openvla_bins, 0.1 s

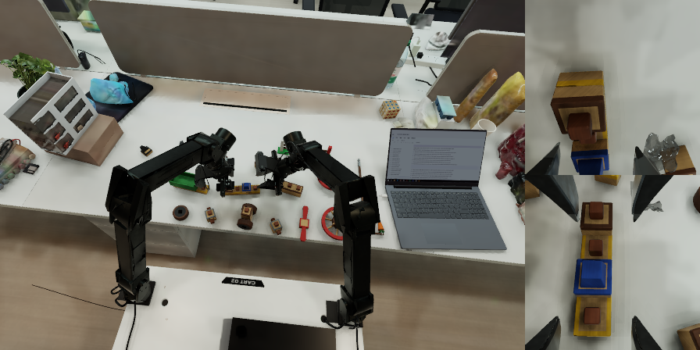R -10 20 959, -76 37 53, -7 -86 50, 46. L -107 23 958, 25 45 86, -3 -88 47, 47. Camera 888, 2 -52 -85

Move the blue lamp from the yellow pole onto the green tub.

128 128 128 128 128 128 130 128 129 129 127 127 127 130
